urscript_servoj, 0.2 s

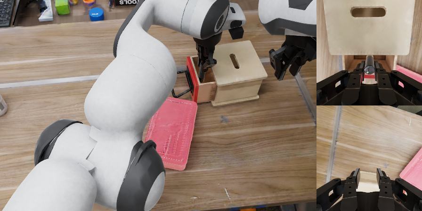R joints 21 -1 -33 -126 -1 125 108, 516 -363 253, -1 0 -100, -26 97 0, 32. L joints -33 73 -3 -27 2 101 6, 673 -206 124, 2 -2 -100, -100 -8 -2, 17. Camera 12 3 883, 57 -7 -82, -12 -99 0
servoj([0.3683, -0.0089, -0.5840, -2.1931, -0.0091, 2.1829, 1.8875]) # right
rq_move(159) # right
servoj([-0.5802, 1.2692, -0.0498, -0.4716, 0.0397, 1.7701, 0.1018]) # left
rq_move(204) # left

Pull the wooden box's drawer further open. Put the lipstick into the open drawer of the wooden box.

servoj([-0.5732, 1.2524, -0.0595, -0.5427, 0.0288, 1.8225, 0.1053]) # left
rq_move(255) # left
